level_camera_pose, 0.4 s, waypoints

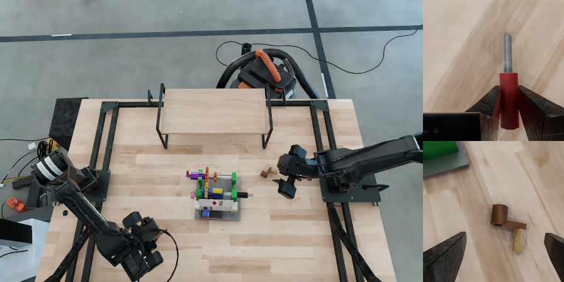R 226 966 327, -54 81 24, 37 -2 93, 67. L -223 995 101, 31 93 21, 54 1 -84, 15. Camera 1042, -2 90 43, 100 2 0
R556742332446581524537498593067 L444749275531593521554501416015

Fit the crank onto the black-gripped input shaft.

R559746334443580520549513586068 L444749275531593521554501416002
